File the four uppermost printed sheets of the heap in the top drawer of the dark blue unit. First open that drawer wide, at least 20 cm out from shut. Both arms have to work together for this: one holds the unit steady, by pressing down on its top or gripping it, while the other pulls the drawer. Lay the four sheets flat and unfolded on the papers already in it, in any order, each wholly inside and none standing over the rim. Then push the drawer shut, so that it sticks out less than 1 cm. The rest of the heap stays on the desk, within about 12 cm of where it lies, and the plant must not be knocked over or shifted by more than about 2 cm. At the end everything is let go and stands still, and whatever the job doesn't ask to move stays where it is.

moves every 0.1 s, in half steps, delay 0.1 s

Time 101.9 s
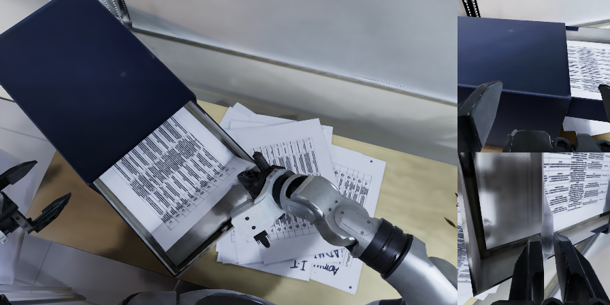C572 R506668294448578535446438558009e566630249 L428660293564526572575499434081e424664226

R503542494478500482492
R505538491480500484492
R503534494483502488491
R502532496485502487490
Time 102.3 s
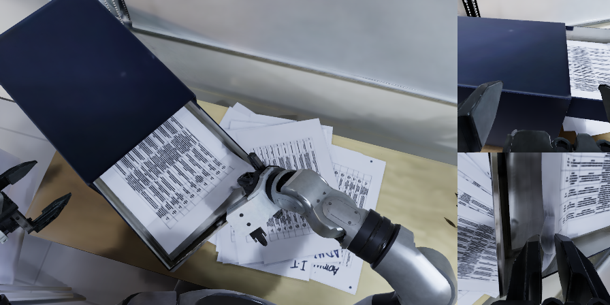C572 R506673294456585528441449563012e563630252 L428660293564526572575499434081e424664226

R502534498483502488490
R502524500487502491492
R504514498491502495511
R504506498496500496511
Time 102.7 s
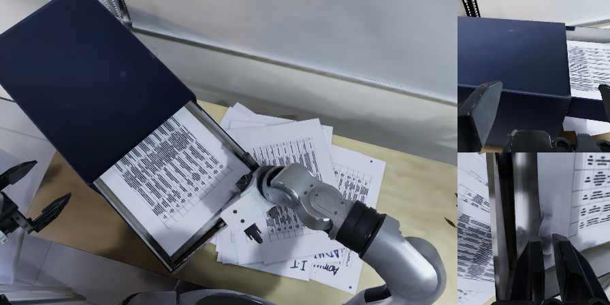C572 R506679294462590521438458566009e560630256 L428660293564526572575499434081e424664226

R504502498496500498508
hold
hold
hold
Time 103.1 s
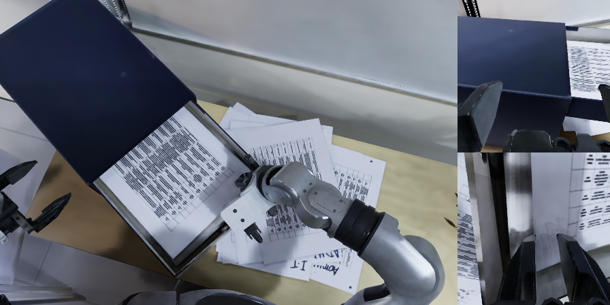C572 R506679294463591519437460567017e559630256 L428660293564526572575499434081e424664226

hold
hold
R500486500502500502500
R498474500504500504500
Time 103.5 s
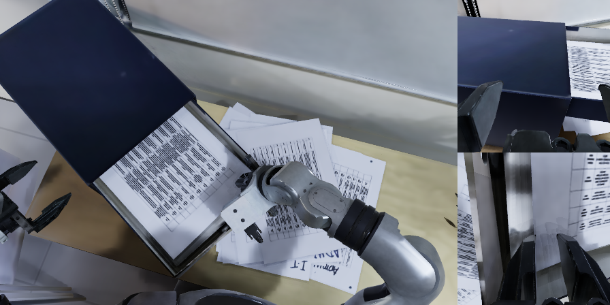C572 R507679293463591519437461567017e559630256 L428660293564526572575499434081e424664226

R498464502507500505500
R494456503509500507500
R492454505509500507500
R492454503509498507500
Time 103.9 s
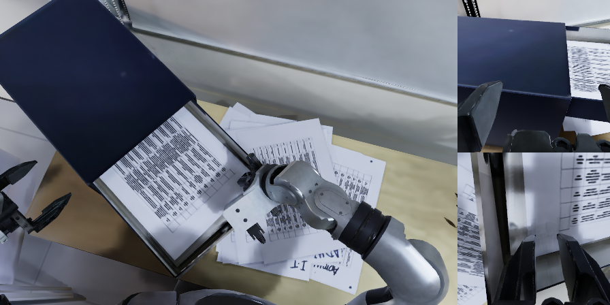C572 R507675293462591520438460567018e560629254 L428660293564526572575499434081e424664226

R494454505509498507500
R494464503509498507500
R494476503507500505500
R494486503504500504500
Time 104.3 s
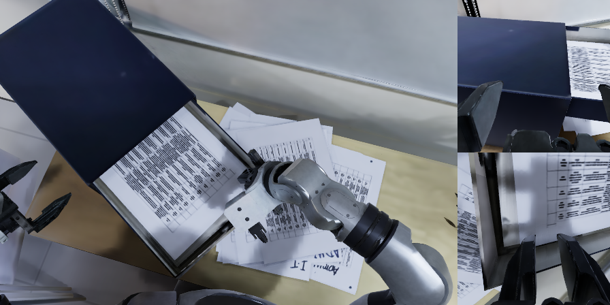C572 R507670293460589522439457566018e560628253 L428660293564526572575499434081e424664226

R494488503
R494488503
R494490503
R494492503
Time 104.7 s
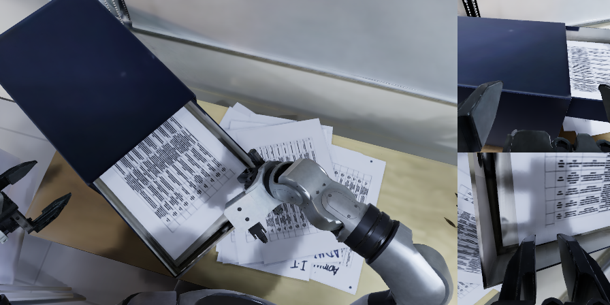C572 R507670293460589522439456566018e561628253 L428660293564526572575499434081e424664226

R496494502
R498496502
hold
hold
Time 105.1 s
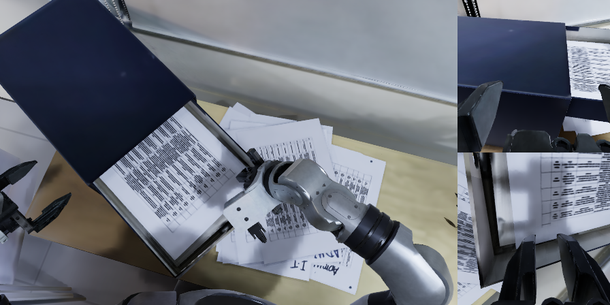C572 R506669294459588523439455565018e561629252 L428660293564526572575499434081e424664226

hold
R520498516505508506500e516510494
R571494553515528515500e546528482
R624496579522548520500e569546467
R621502569521546514500e559542466
R568504534512524503500e528522481
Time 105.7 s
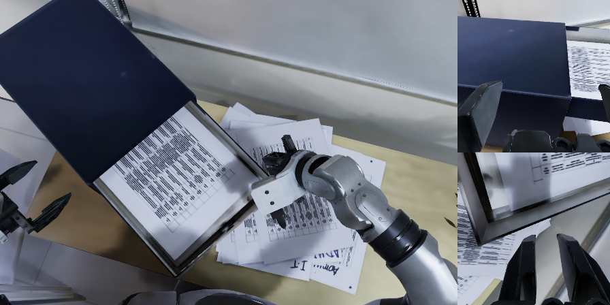C572 R520668303456581539459444572018e568633249 L428660293564526572575499434081e424664226

R521500510506506497500
hold
hold
hold
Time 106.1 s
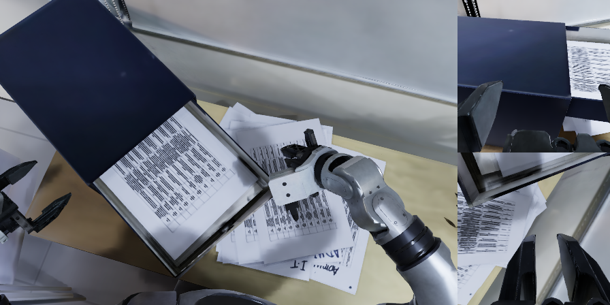C572 R526668306459579545464441572018e571635247 L428660293564526572575499434081e424664226

hold
hold
hold
R506512501e504504500
R526534502494506499500e510514497
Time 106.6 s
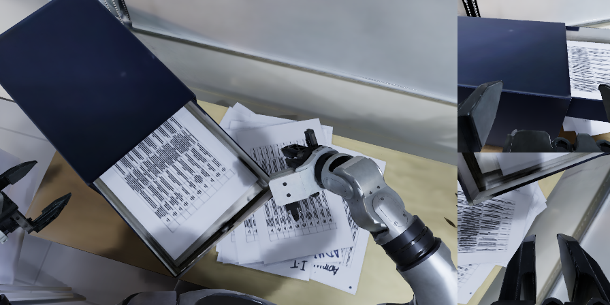C572 R526668306459580545464441572018e571636247 L428660293564526572575499434081e424664226

R552568501488512497500e520528494
R578602493481518494500e529540487
R592628477477520490500e532546481
R600644456475522486500e533548471
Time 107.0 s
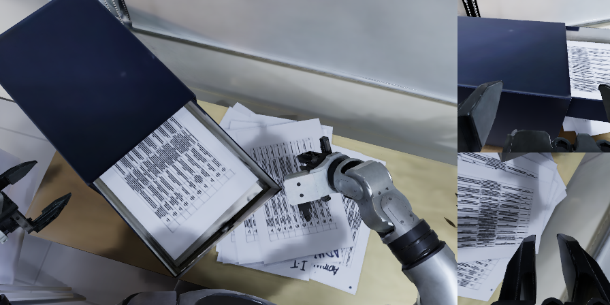C572 R537682305464584540470449580018e575641245 L428660293564526572575499434081e424664226

R600650432470520485500e531546463
R594648409468516485500e526542457
R582634392467512487500e520534454
R567616385469508489500e516526454
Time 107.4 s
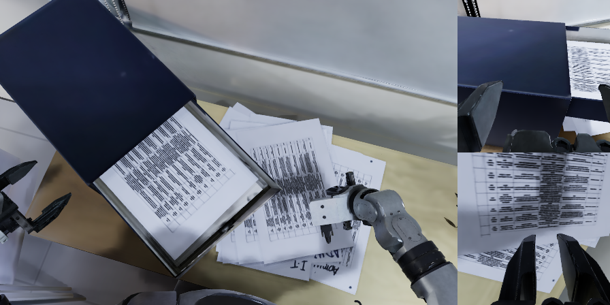C572 R556709292477593527480468593018e580649239 L428660293564526572575499434081e424664226

R550592389473506491500e510518459
R533568406477502492500e505512467
R516540436485500495500e502506480
R503518470492498499500e501502492
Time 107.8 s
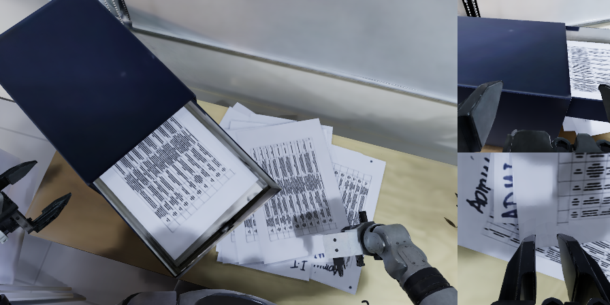C572 R565724274484598512484485597018e582653232 L428660293564526572575499434081e424664226

R497506486
R495506490
R495506490
R495506490
R495506490
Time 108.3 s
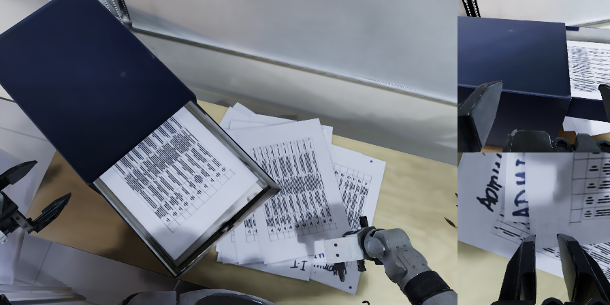C572 R566725272484598511483486598018e582653231 L428660293564526572575499434081e424664226

R495504494
R496502496
R496500498
R498500498
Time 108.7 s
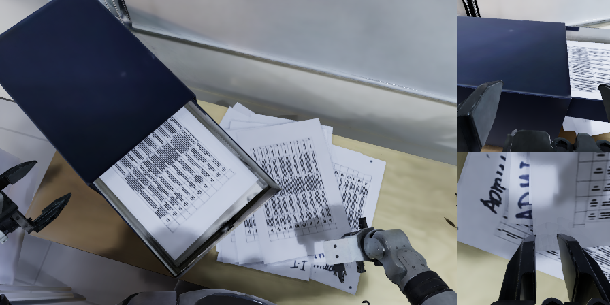C572 R566726271484598510483487598018e582653231 L428660293564526572575499434081e424664226

hold
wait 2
R502512500496500498500
R502524500490498499500
R504532500486498497500
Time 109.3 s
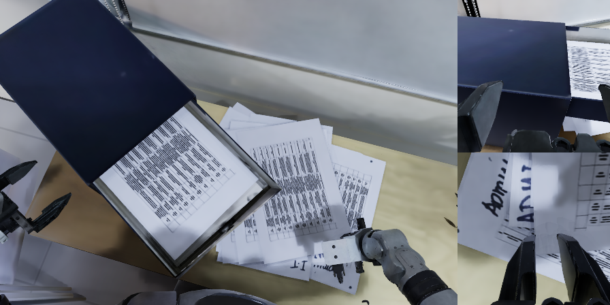C572 R565727271483598508482489598018e582654232 L428660293564526572575499434081e424664226

R508532501485500495500
R506530501487500495500
R506528501492502497500
R506524501
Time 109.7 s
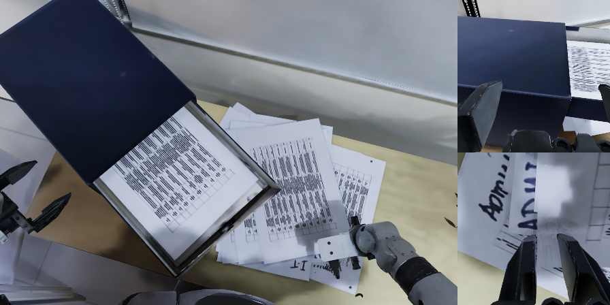C572 R565733271485599499479497598018e582657238 L428660293564526572575499434081e424664226

R506514501
R504504504
R502500502502502500483
R502500502502502500483
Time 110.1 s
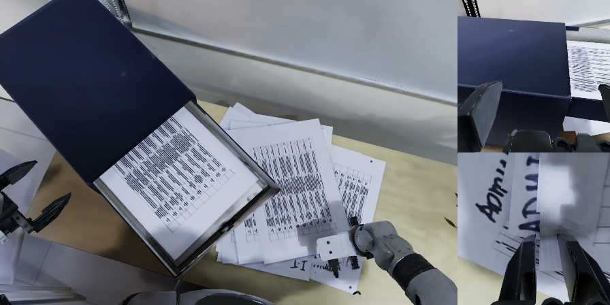C572 R565735271486599498480499598013e582658239 L428660293564526572575499434081e424664226

R502500502500502500493
R502500502500502500493
R500500500500500500493
R500488504504500502493
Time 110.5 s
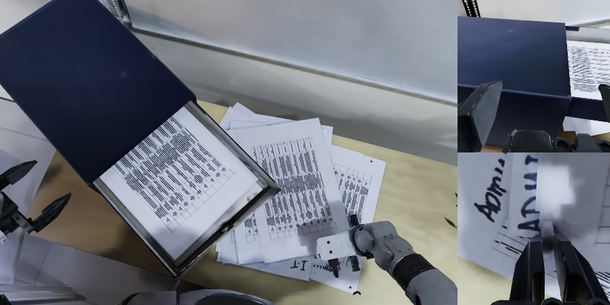C572 R566735271486599498481499598009e582658239 L428660293564526572575499434081e424664226

R498476504508500503493
R499466506512500503493
R493462509514498503493
R493462513514496503493
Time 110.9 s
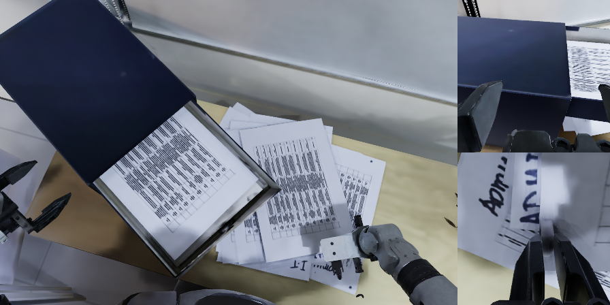C572 R566732271485599502482495598009e582656236 L428660293564526572575499434081e424664226

R493464513514496503493
R493464511512498503493
R495468509512498503493
R495480507508496501492
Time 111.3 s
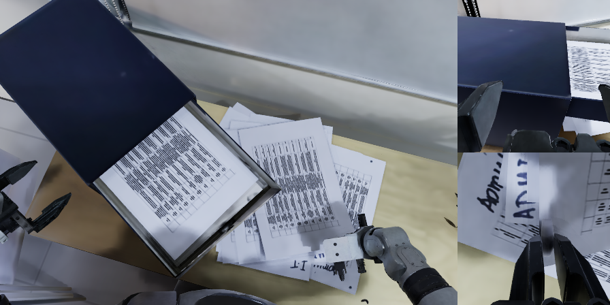C572 R566726272484598510482487598009e582653232 L428660293564526572575499434081e424664226

R494490505
R496494504
R498494504
R498496504
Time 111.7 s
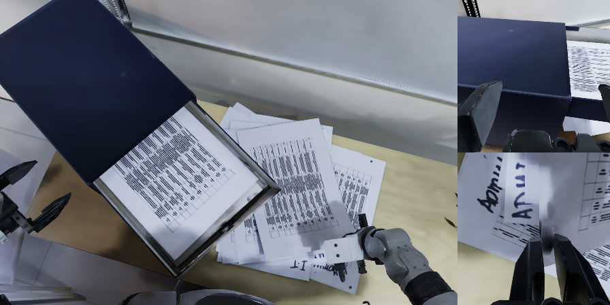C572 R565724272483598511482485597009e582653230 L428660293564526572575499434081e424664226

R499496506
R500496504
hold
hold
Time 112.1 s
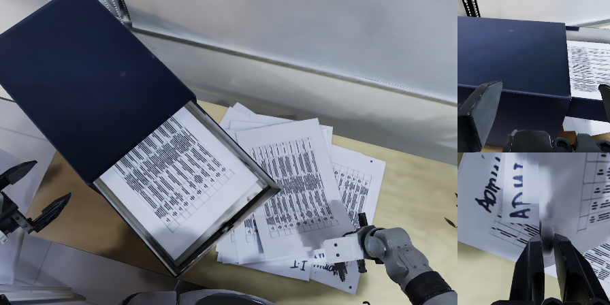C572 R565724273483598512481485597009e582652230 L428660293564526572575499434081e424664226

hold
hold
R506490518506502499492e500498502
R520460562522506494492e499494506
R538408621545512488492e497488510
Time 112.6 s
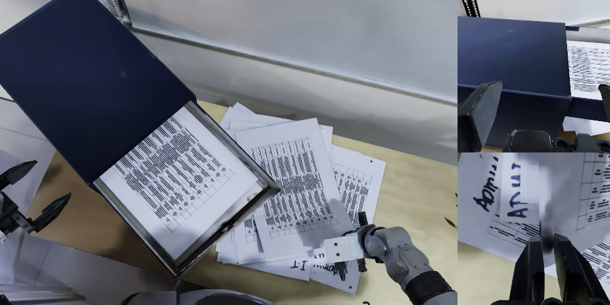C572 R566722275484598515481482596009e582652231 L428660293564526572575499434081e424664226

R548344666567516486492e493482515
R548272686587522490492e491474515
R530332624562516496492e495482511
R524292604569518504492e493480509
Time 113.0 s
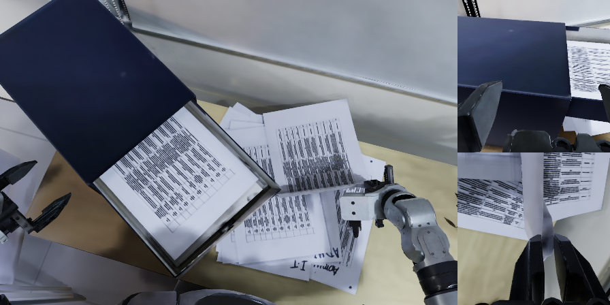C572 R573695302494584553485447583009e581648232 L428660293564526572575499434081e424664226

R519222591588518512492e491474509
R512272565571514509492e491478507
R506258526572510517492e490476503
R501224488581506526493e488472501
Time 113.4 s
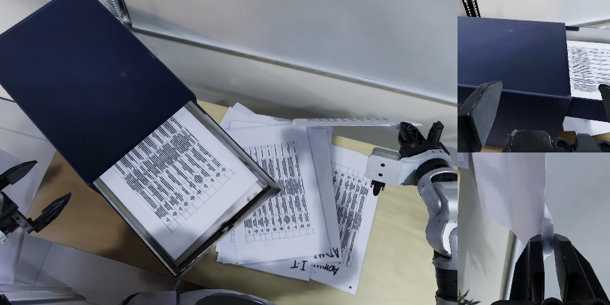C572 R576655316498553585493416553009e580644233 L428660293564526572575499434081e424664226

R500280484565504524493e490478501
R502306456559500527493e492482499
R498312434559496529493e492480497
R494310420561492530493e490480497
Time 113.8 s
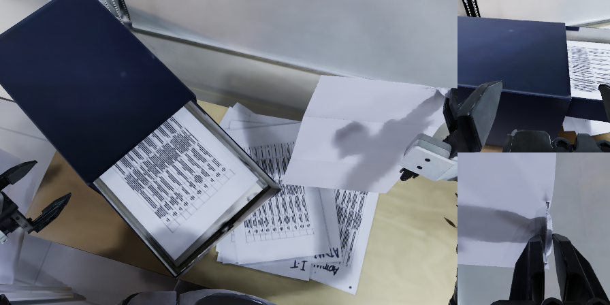C572 R577614311496514599507401514009e578641233 L428660293564526572575499434081e424664226

R498382442538492522493e494486499
R498450476517496512492e496492502
R498486496505498506493
R495502507
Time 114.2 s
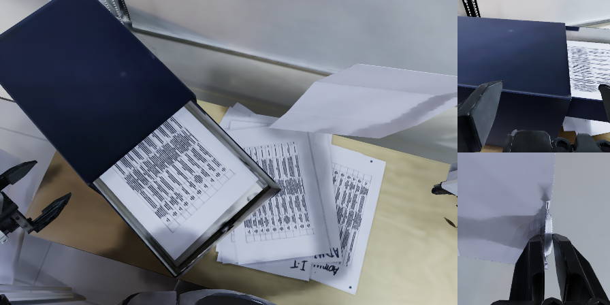C572 R577594301493489599518402490009e577638232 L428660293564526572575499434081e424664226

R495502507
R495504507
R497504508
R495504507
